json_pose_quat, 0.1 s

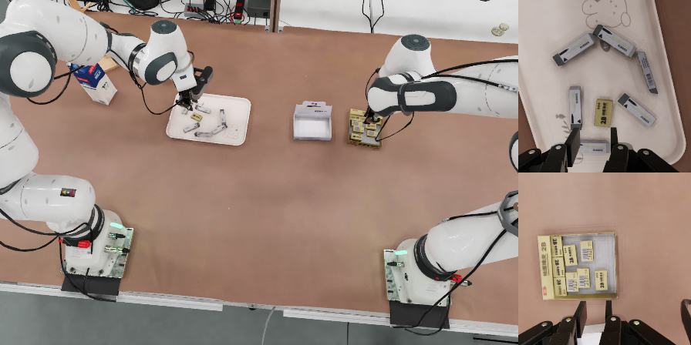R 451 -349 144, 0 0 -100, -100 10 0, 26. L 493 289 80, -2 -4 -100, -96 28 1, 36. Camera -210 -8 1085, 41 2 -91, 9 -100 2
{"right": {"position": [0.451, -0.349, 0.144], "rotation": [0.002, -0.671, 0.741, 0.000], "gripper": 0.026}, "left": {"position": [0.493, 0.289, 0.080], "rotation": [0.020, 0.600, -0.800, 0.007], "gripper": 0.036}}

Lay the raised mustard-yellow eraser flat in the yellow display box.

{"right": {"position": [0.451, -0.349, 0.145]}, "left": {"position": [0.488, 0.296, 0.085], "rotation": [0.002, 0.551, -0.835, 0.002]}}
